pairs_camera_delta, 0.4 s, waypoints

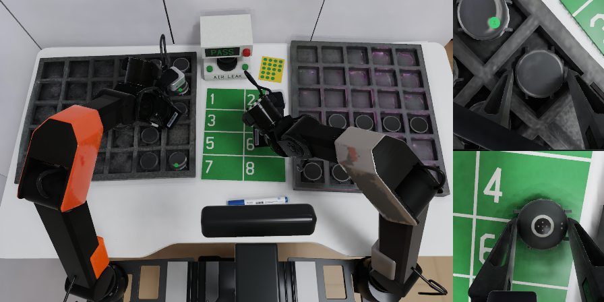R 114 -53 835, -2 -19 98, 100 -9 1, 46. L -129 -108 842, 39 -7 92, 73 63 -26, 51. Camera 790, -2 -35 -94

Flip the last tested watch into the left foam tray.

R: position x=-28 y=-33 z=-53 rotation rx=+9.7 ry=-17.3 rz=+2.6 grip=-12 | L: position x=-5 y=-1 z=-38 rotation rx=-1.5 ry=+4.0 rz=-6.2 grip=-1
